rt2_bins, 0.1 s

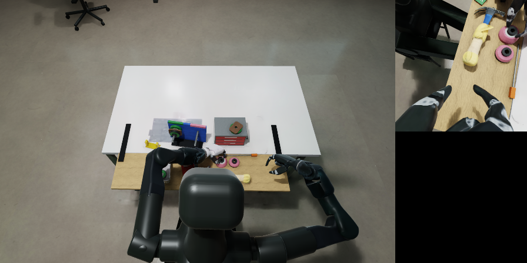R 387 -305 176, -17 48 -86, 95 30 -3, 33, tips 8 91 174, 9 142 189, -5 90 119, -23 94 124, -42 95 121. L 492 -81 36, -20 -26 -94, 77 -63 1, 38, tips -14 107 165, -14 169 173, 1 110 113, 22 112 112, 38 116 113. Camera -89 12 1257, 53 4 -85, 4 -100 -1

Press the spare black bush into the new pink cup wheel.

0 128 128 128 128 128 128 149 128 128 128 128 128 128 128 128 128 128 128 128 128 128 128 128 128 128 128 128 128 134 128 128 128 128 128 128 128 128 128 128 128 128 128 128 128
